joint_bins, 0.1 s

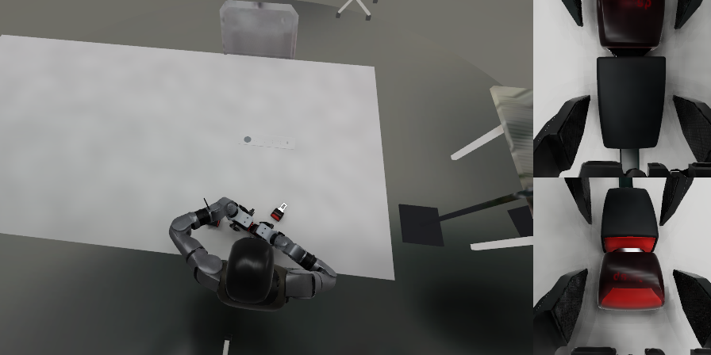R joints -16 -38 47 -33 26 40 6, 190 22 23, 36 73 -58, 90 -43 1, 70. L joints -67 61 -78 -9 -17 16 -60, 216 83 22, -19 -36 -91, -90 43 2, 70. Camera 25 -26 1066, 38 3 -93, 10 -99 1

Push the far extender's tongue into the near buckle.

124 125 113 119 143 146 125 192 126 140 132 122 123 127 124 218
